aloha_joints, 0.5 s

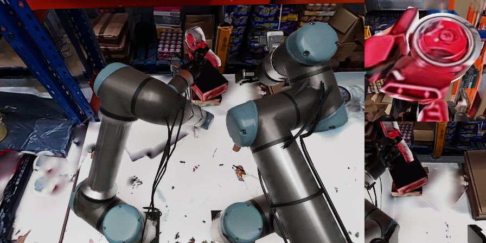R joints -71 -53 -111 -77 81 -165, 375 -238 428, 50 0 -86, 2 -100 1, 87. L joints 57 -49 106 -236 -91 90, 712 -122 259, 83 -56 0, 1 1 100, 39. Camera -103 -7 950, 54 0 -84, -2 -100 -1
[1.003, -0.859, 1.841, -4.120, -1.597, 1.562, 0.44, -1.247, -0.918, -1.946, -1.340, 1.417, -2.876, 1.00]

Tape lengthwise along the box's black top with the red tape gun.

[1.008, -0.852, 1.838, -4.131, -1.600, 1.570, 0.00, -1.247, -0.918, -1.946, -1.340, 1.417, -2.876, 1.00]
